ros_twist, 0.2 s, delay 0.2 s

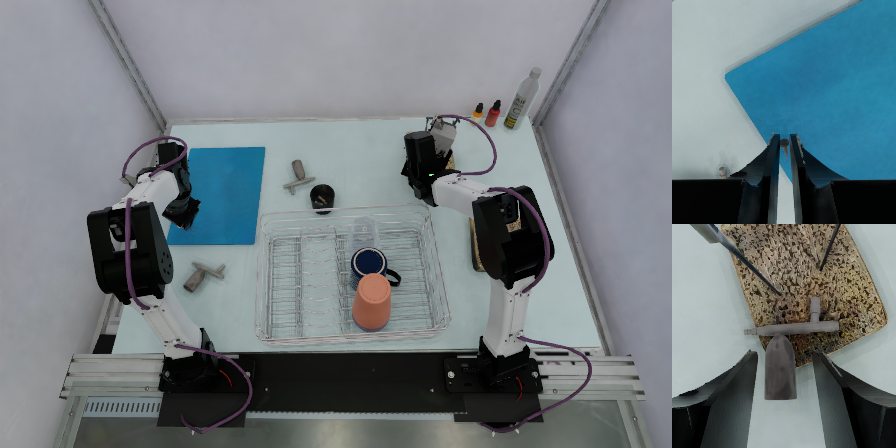R 511 -198 79, 82 -23 -52, -35 -93 -14, 44. L 359 412 54, 19 42 -89, 89 -45 -2, 7. Camera -177 1 952, 51 3 -86, 1 -100 -3

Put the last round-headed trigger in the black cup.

right_twist: {linear: {x: -0.136, y: -0.167, z: 0.094}, angular: {x: -0.07, y: 0.93, z: 0.54}}
right_gripper: {position: 0.048}
left_twist: {linear: {x: 0.072, y: -0.239, z: 0.084}, angular: {x: 0.02, y: -0.02, z: -1.17}}
left_gripper: {position: 0.000}
